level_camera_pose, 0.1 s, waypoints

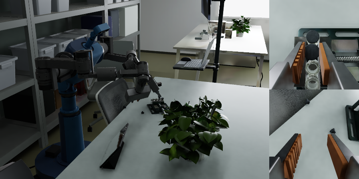R 2 674 1652, -14 69 71, 95 -11 30, 28. L 165 721 1867, 52 85 10, 19 1 -98, 16. Camera 805, 0 34 94, 100 0 0
R501668663486569571595489530028 L541680717552585510519501402016

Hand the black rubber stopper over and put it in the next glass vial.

R501668663485569571595489530028 L541681717552585509517500401013
